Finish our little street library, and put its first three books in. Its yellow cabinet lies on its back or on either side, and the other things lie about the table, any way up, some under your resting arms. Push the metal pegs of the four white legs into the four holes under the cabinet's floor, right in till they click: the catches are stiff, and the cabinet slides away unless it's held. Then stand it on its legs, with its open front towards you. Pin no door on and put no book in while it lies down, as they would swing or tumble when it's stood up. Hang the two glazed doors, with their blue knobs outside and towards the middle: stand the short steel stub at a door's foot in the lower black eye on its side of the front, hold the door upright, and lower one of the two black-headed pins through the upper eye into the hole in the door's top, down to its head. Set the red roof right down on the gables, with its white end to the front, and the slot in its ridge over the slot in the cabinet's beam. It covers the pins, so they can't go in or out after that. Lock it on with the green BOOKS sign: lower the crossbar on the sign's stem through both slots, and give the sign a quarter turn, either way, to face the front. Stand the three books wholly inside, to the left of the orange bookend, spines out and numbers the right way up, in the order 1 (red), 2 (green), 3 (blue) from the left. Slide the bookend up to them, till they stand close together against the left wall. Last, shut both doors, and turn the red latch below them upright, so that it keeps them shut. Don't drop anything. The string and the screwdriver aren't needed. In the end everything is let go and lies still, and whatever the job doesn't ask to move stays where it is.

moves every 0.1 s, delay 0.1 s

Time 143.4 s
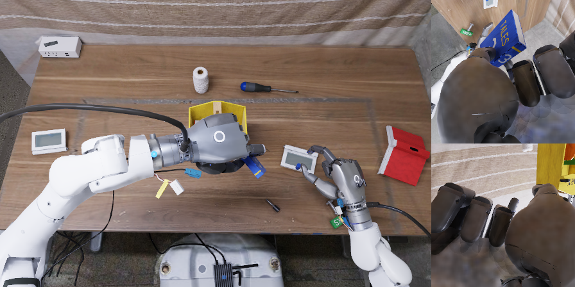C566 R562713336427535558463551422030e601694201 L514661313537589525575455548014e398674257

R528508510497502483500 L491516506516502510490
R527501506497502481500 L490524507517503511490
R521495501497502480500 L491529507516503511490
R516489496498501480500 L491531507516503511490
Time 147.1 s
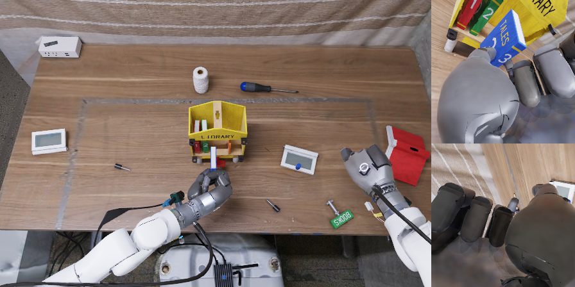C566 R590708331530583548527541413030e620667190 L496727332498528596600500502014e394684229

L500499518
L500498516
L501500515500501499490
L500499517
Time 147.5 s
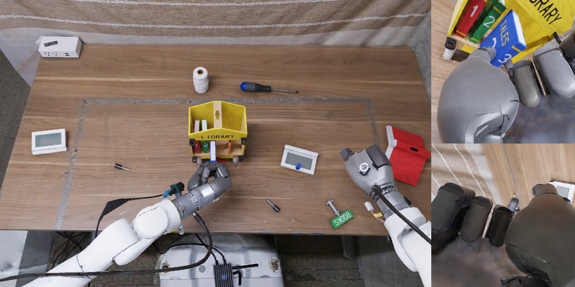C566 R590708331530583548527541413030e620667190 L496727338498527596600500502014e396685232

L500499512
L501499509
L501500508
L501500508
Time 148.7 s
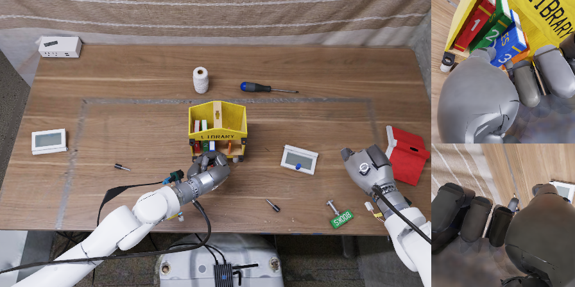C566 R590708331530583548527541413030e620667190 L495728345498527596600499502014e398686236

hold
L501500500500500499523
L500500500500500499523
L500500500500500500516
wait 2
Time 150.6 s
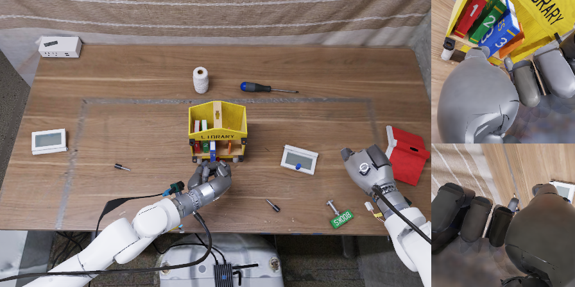C566 R590708331530583548527541413030e620667190 L496727337499527596600498502031e396685231

hold
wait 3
L491505501500494500500
L483509501500487500500
L485511499500488500500
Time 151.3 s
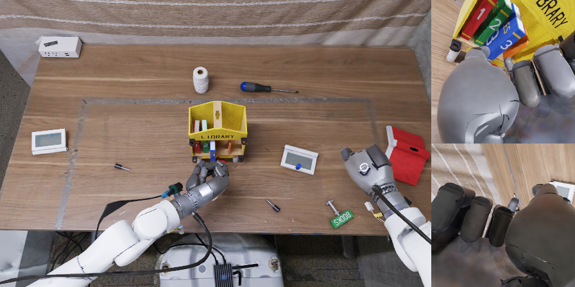C566 R590708331530583548527541413030e620667190 L492729338489526596599499511031e396686230

L491509499499491499500
L496505506499495499500
L500503512
L500500515
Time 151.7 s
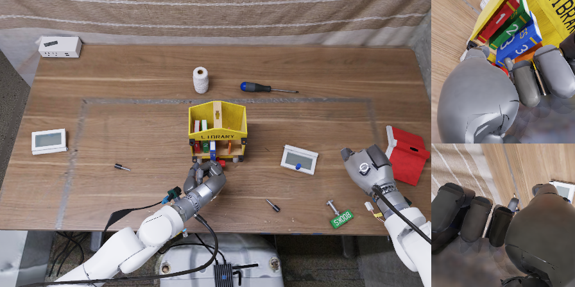C566 R590708331530583548527541413030e620667190 L489731340482527595598498519031e399688228

L501500513
L501500511
L501500508
L501500507
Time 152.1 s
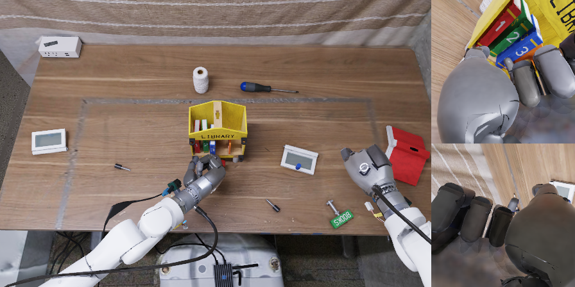C566 R590708331530583548527541413030e620667190 L489731344482526595598498519031e400689231

L502501507
L502501508
L501501507
L501500504
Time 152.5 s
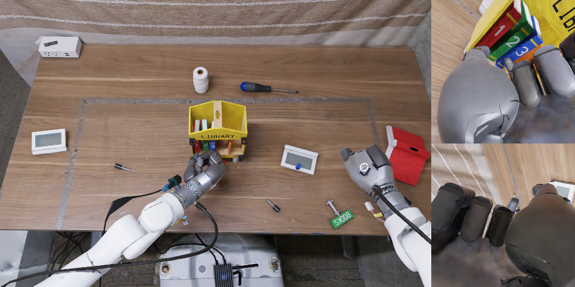C566 R590708331530583548527541413030e620667190 L489731347482526595598498519031e401690232

hold
hold
hold
hold
hold
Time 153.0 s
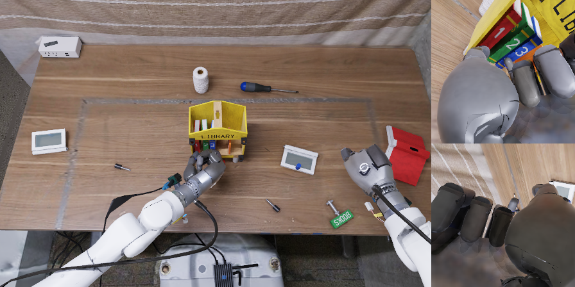C566 R590708331530583548527541413030e620667190 L489731348482527595598498519031e401690233

hold
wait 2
R486505501500501505538 L500500490
R472510502500502510538 L499500480
R463513502500501513520 L499501476499500499500
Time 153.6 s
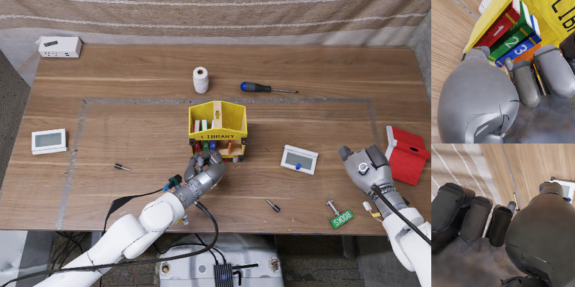C566 R586710331526584547522542412065e619670191 L489731344482527595598498519031e400689231

R462512503500501513500 L498500480498499497500
R462512503500501513500 L497499483498499495500
R463511502501501513500 L496499486498499494500
R463512501501501513500 L495500490496498492500
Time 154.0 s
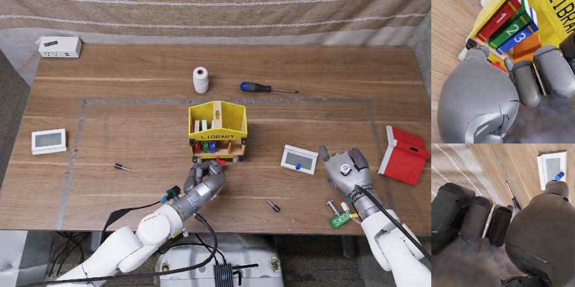C566 R573715331512588547512545412067e615677192 L489731337483531594598492520031e398688226

R462512500500502514500 L494499494495498490500
R462512499500501513500 L493497497495498490500
R462511498501501513500 L492499498495497490500
R462512497501501513500 L492499498494497489500
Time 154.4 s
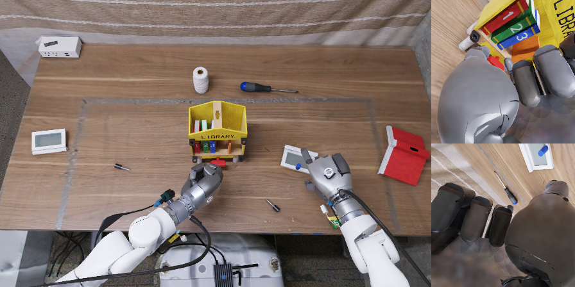C566 R559720331497588547502547412067e608684192 L488730335486540590595479524031e396686222

R464513496500502513500 L492500498494497489500
R464513497499502513500 L491499500495497489500
R463513497500502514500 L492499499494497489500
R465513498500501513500 L492500499494497490500
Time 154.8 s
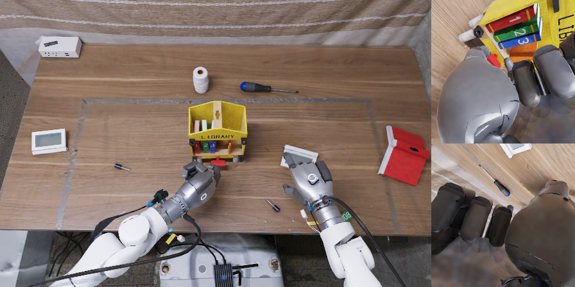C566 R546724329483586547491546412067e600691191 L487730334491550586589465530031e395685218

R465514500500501513500 L492499500495497489500
R464513503500502513500 L491499499495497489500
R464513504500502513500 L491500499495497489500
R464513506500501513500 L489500502494497489500
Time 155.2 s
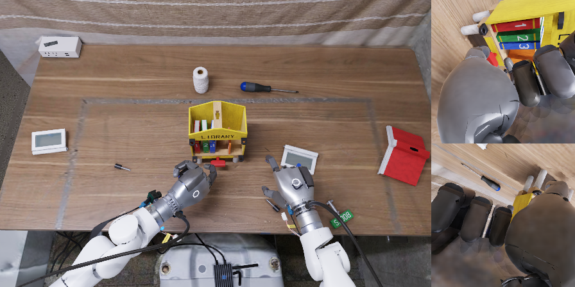C566 R532730329469582548480544412067e590697191 L485729333498558582581453535031e395685215

R465513509500501513500 L485500505494497489500
R466513510500502512500 L483498507495497489500
R466513510500502512500 L474499512493496487500
R465513510500501513500 L466500516492496485500
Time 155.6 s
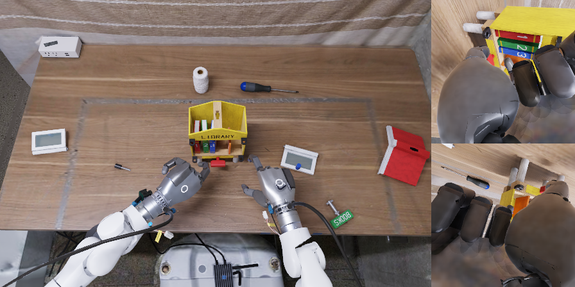C566 R519735332456576549471539413067e581702193 L480729334507565576569442543031e394684214

R478508507500501508500 L473500514496497492500
R486504504500500504500 L473501514496497493500
R490502504500500503500e497503507 L472500514493498488500
R491503503500500503500 L471500516495497491500
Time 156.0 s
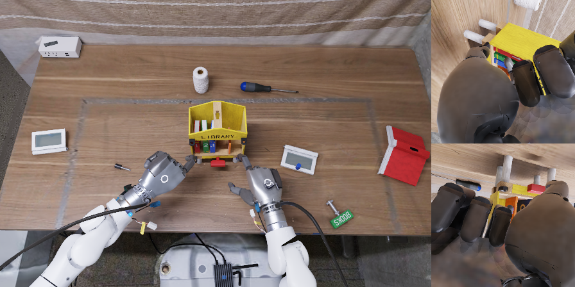C566 R512737334450572549467536413067e575704196 L470729339517569570557435551031e393683214

R495501502 L470499517496497491500
L469498517494497487500
L471499517495497491500
L471499517495497491500
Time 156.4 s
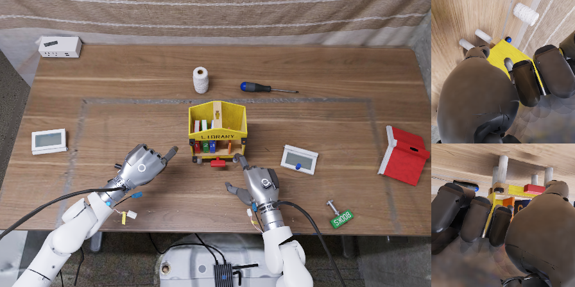C566 R511738334449571549466536413067e575704197 L459728345525571566544431557031e393682217

L469498517493497487500
L472499516495497491500
L479499516495497490500
L485498515492497485500
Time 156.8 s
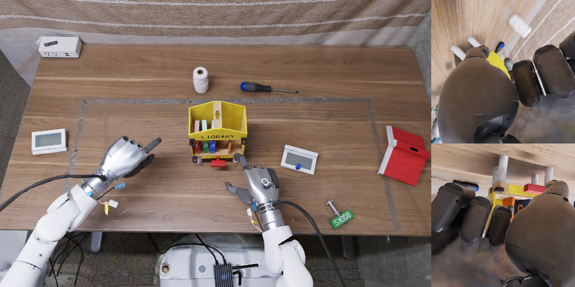C566 R511738335449571549466536413067e575704197 L450727350536571561530430564031e394683222

L494500514491496483500
L505499512491496483500
L518501508491497483500
L524500507491497483500
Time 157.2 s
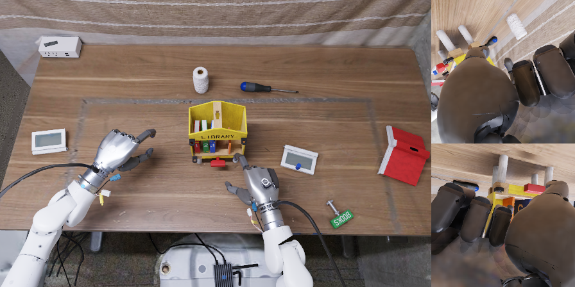C566 R511738335449571549466536413067e575704197 L450727354550567555509433574031e398688225

L527500506491497483500
L527500505491497483500
L525500504491497484500
L521500503493498487500
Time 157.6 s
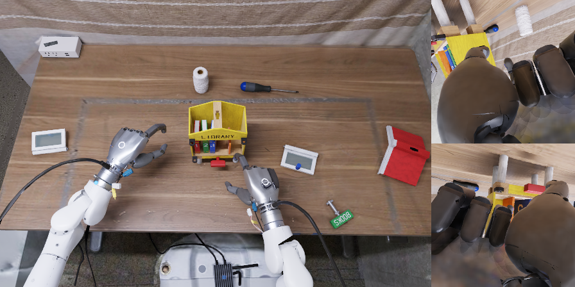C566 R511738335449571549466536413067e575704197 L461726357564559550489443581031e404693227

L517500503494498489500
L509500503497499494500
L508501502497499496500
L507500502497498495500
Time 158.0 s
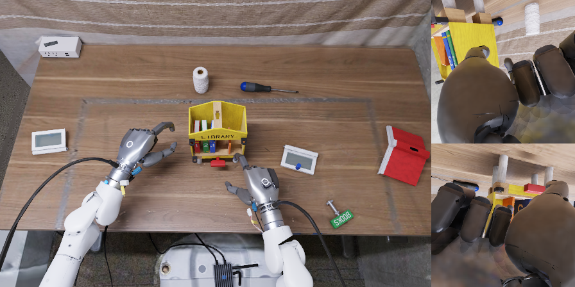C566 R511738335449571549466536413067e575704197 L465726358569554548482449584031e409697227

L509500501497499495500
L509502500497499495500
L506501501498499496500
L506501501498499496500
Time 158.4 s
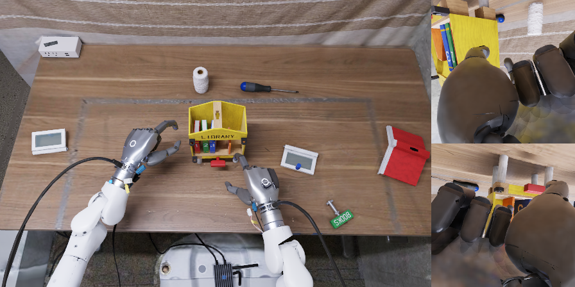C566 R511738335449571549466536413067e575704197 L469725359572550547477453585031e411698227

L506502501497499496500
L505502501498500497500
L502501500
hold
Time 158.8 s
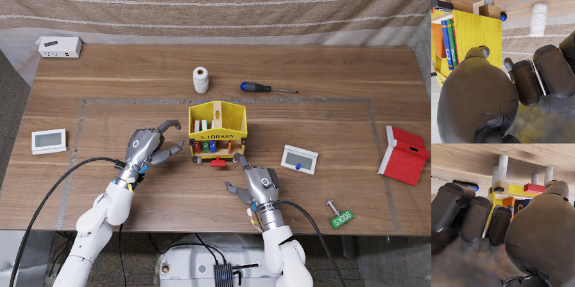C566 R511738335449571549466536413067e575704197 L470726359574548547474456586031e413699227

hold
hold
R500500509 L503500500
R501499518 L507500500
R497498519 L510500500
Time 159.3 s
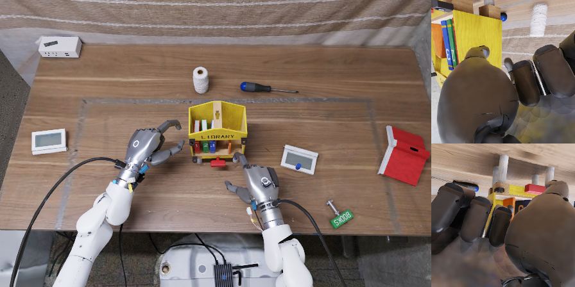C566 R511738337449571548466535413067e574705199 L471726359574548547474456586031e413700227

R493498515 L511500500
R484499507 L509501500
R478500503 L508501500
R476500500 L505501500
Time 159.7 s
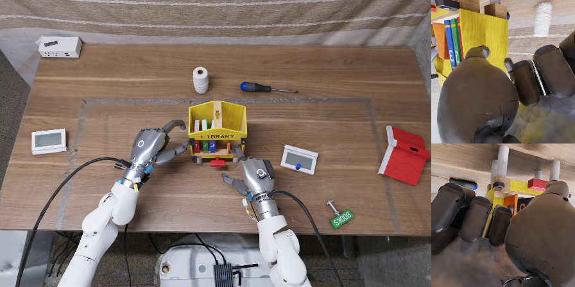C566 R506737341450571549466536413067e571707203 L474726359574548547474456586031e415700227

R478500499 L503500500
R481500499
R483500499
R484500500
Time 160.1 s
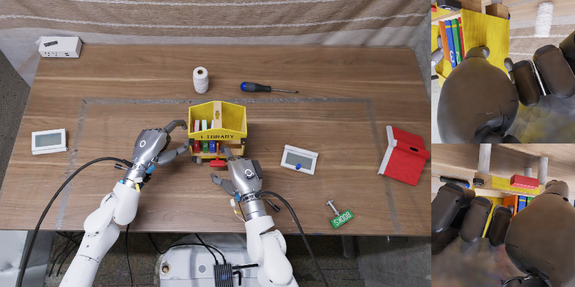C566 R499737341449571549466536413067e566708204 L475726359574548547474456586031e415701227

R485500500
R489500499
R491500499
R491501500
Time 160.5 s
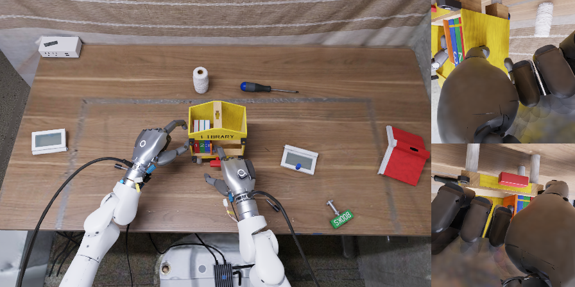C566 R495737341449571549466536413067e564708205 L475726359574548547474456586031e415701227

R491501499
R495500499
R498500499
R501500499
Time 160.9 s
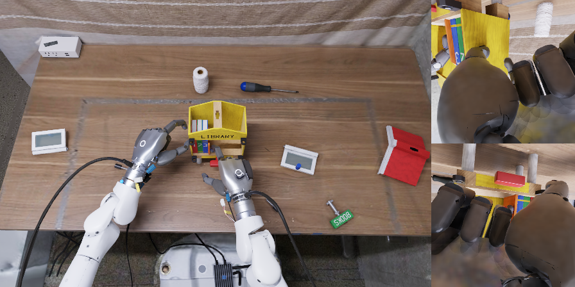C566 R493737341450571549465536413067e563708206 L475726360574548547474456586031e415701227

R504500499
R505500499
R504500499
R503500499
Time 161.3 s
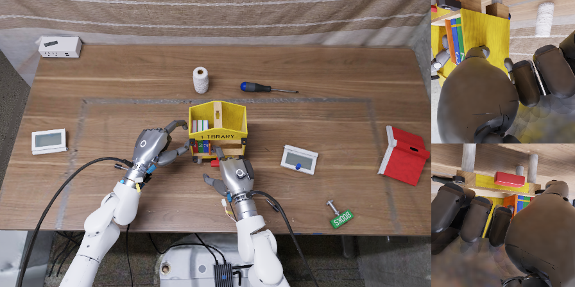C566 R494738341449571549466536413067e564708205 L475726359574548546475456586031e415701227

R502500500
hold
hold
hold
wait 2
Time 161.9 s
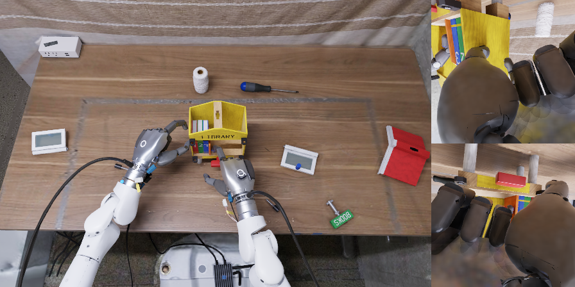C566 R495737341449571549466536413067e565707204 L475726359574548546475456586031e414700226

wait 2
R506499487 L490500494500501503500
R512499475500500499500 L480500488500502505500
R521498474499500495500 L482502476499503508500
R526495479499499493500 L491503466498505511500
R522493489500500495500 L498503471499504508500
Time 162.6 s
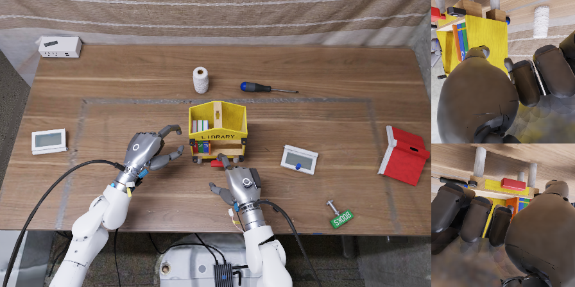C566 R502736332452574548469537412067e570706198 L471726351571556542483455588031e409697221

R523493495500499493500 L501502473499504508500
R527492496500499491500 L505503468498505510500
R534488498501499490500 L507502462498506512500
R523492498501499494500 L504502474499504508500
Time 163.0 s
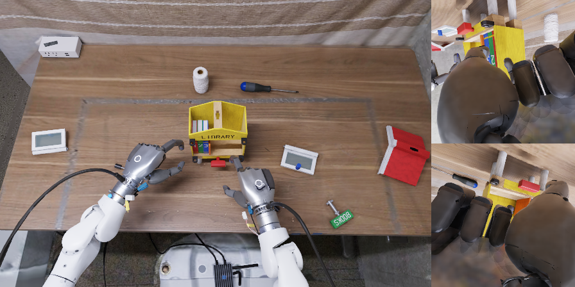C566 R512733331460579547475540412067e578703195 L473727339566566536495456590031e403693213

R525491500501499492500 L507502477500504508500
R530490499500499490500 L511504476499504511500
R537486500500499488500 L516503471499505512500
R524491500500499493500 L511501481500504507500
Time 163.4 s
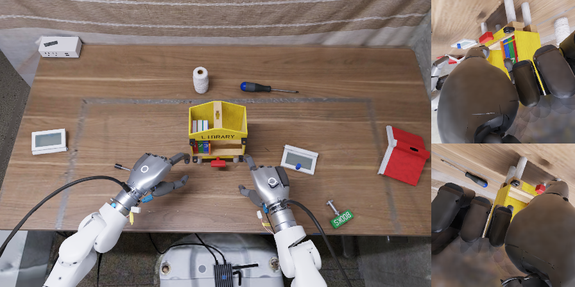C566 R523730331470583546482543411067e586700194 L478728330558575532506457590031e400690208

R524491500501499493500 L516503489500504507500
R529491499500499490500 L523507492501504510500
R537487500500499488500 L532504489501505511500
R524490501501499493500e522489502 L522501492500503506500
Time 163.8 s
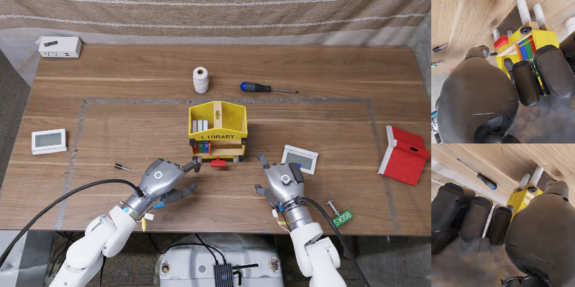C566 R534726330479586546489545411067e594696195 L485731326549582529517458589031e400690207

R524491500501499493500e521488502 L525500497501503505500
R529491499500499490500 L530506502502503509500
R535488500500499488500 L540505501502504510500
R525491500500499492500 L531501500501503506500
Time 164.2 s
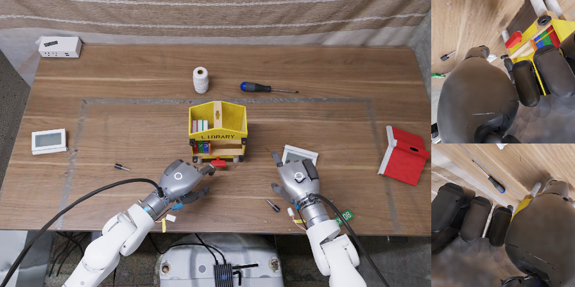C566 R544723331489588546496546411067e603691195 L496733326539587529526460588031e404693211

R525491500500499492500 L531500499501503506500
R530490499500498490500 L533505501502503509500
R536487500500499489500 L541504500502504509500
R526491500500500492500 L530502499501503506500
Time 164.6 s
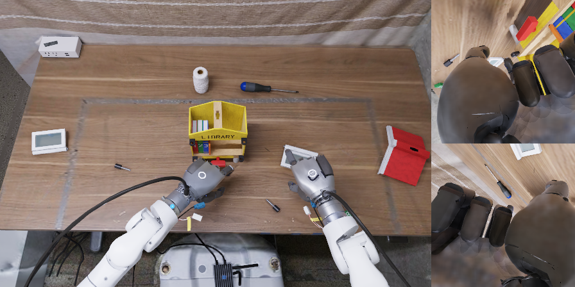C566 R555719331499589546504546411067e610684195 L507735326529591529534462586031e410698218

R526491500501499492500 L529501497500504506500
R531491498500498490500 L530505497499505509500
R539488499500499488500 L537504495499506510500
R527493500500500492500 L524502497500504506500
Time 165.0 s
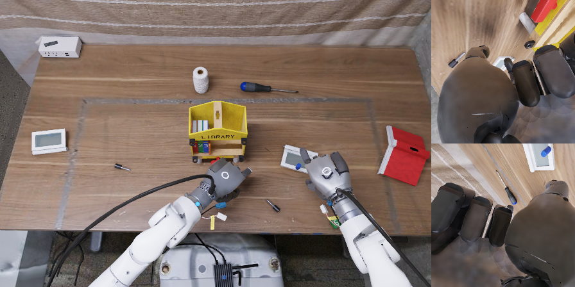C566 R566715330509588546511545412067e615677194 L518737326519594527543467584031e417702225

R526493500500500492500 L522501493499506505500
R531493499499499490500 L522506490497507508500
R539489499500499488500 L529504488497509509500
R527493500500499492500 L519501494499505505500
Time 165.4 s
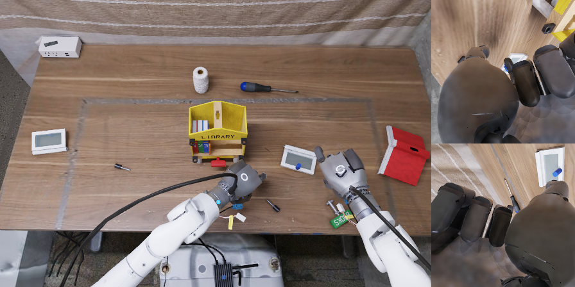C566 R577712331519586547519544412067e618671193 L528739322512597522553475581031e423704232

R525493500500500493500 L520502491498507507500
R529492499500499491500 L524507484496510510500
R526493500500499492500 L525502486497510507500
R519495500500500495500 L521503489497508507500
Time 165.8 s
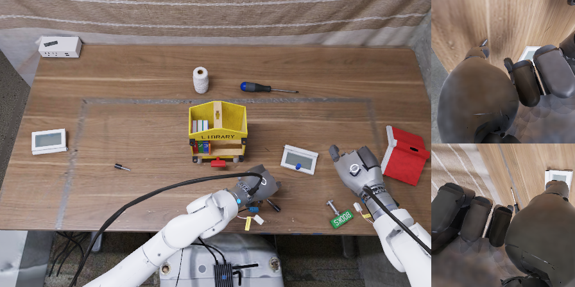C566 R586709331527584547524542412067e620667191 L536740317505598517564484575031e430704241

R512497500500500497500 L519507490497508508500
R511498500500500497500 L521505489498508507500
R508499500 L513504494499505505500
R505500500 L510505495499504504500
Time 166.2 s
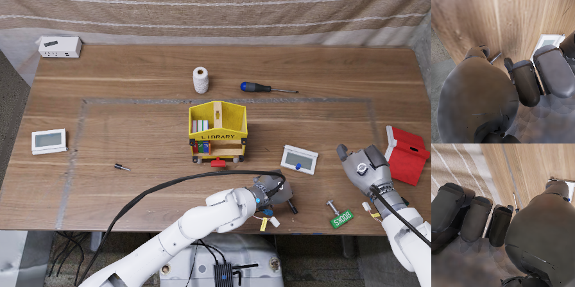C566 R590708331530583548526541413067e621665191 L543742314497599513572493569031e436703247

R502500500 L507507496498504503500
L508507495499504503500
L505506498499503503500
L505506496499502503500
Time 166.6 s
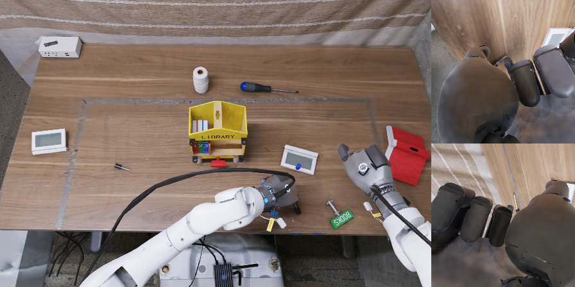C566 R590708331530583548526541413067e621665191 L546744312494599511575497566031e439703250

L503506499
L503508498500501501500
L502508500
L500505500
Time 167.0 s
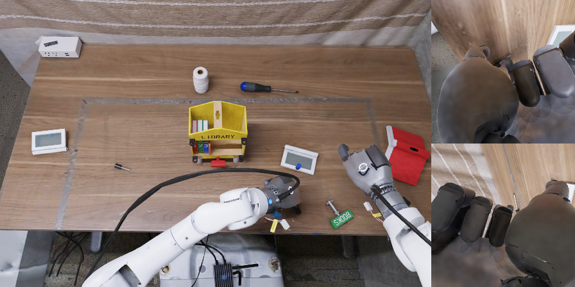C566 R590708331530583548526541413067e621665191 L547747311493599511576498565031e440702251

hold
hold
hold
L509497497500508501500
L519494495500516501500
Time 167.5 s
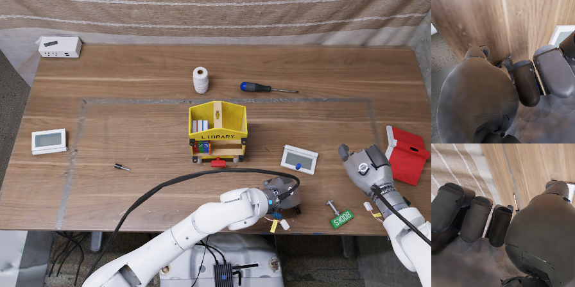C566 R590708331530583548526541413067e621665191 L548747310493599510579499562031e441701254

L524491497500519500500
L520492499501516500500
L512495501501510501500
L511498500500509501500
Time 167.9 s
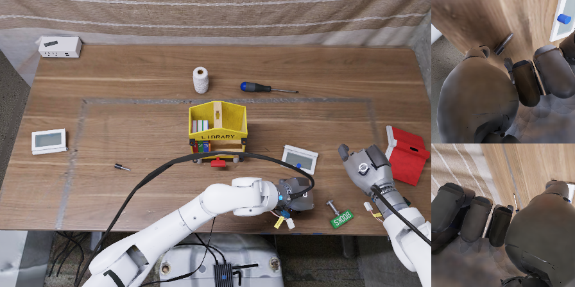C566 R590708331530583548526541413067e621665191 L556744309495599512590499543031e445696263

L512500499500510500500
L511500500500509500500
L505500500500505501500
L504502501501504501500
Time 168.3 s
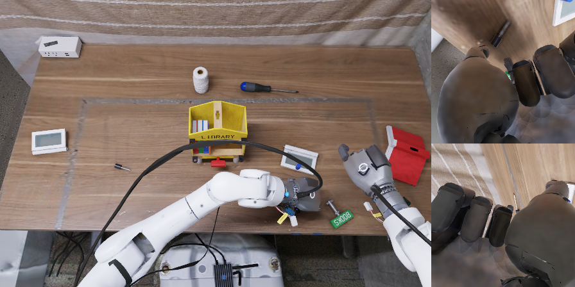C566 R590708331530583548526541413067e621665190 L560744308497599512595499532031e448693268

L505504499500504500500
L506505499500505500500
L504503500500503500500
L502504501
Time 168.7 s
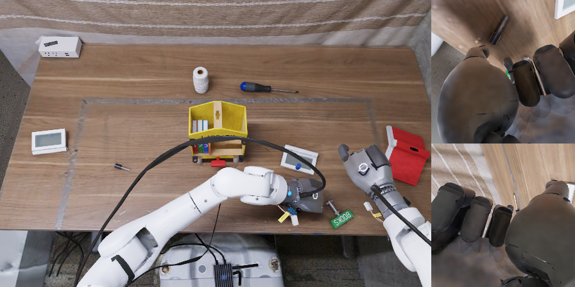C566 R590708331530583548526541413068e621665190 L562745308498599513596499527031e450691270

L501506501500501501500
L500505500
L500502500
hold
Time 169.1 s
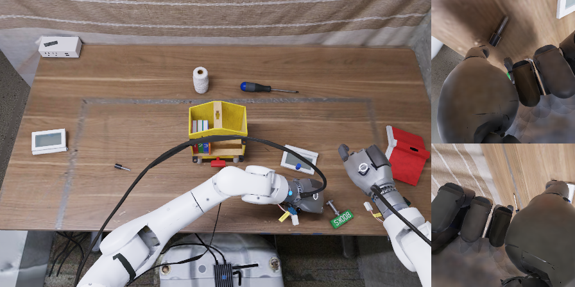C566 R590708331530583548526541413068e621665190 L562747308497599513596500526031e451691271

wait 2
L500509502
L500516503500501499500
L499518502
L498513501
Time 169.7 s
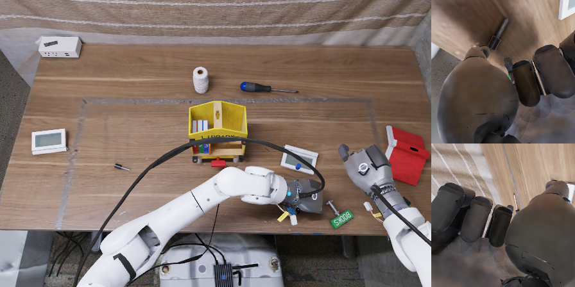C566 R590708331530583548526541413068e621665190 L562751309498599513597498525031e451691271

L498510502
L499509501
L499509501
L500508501
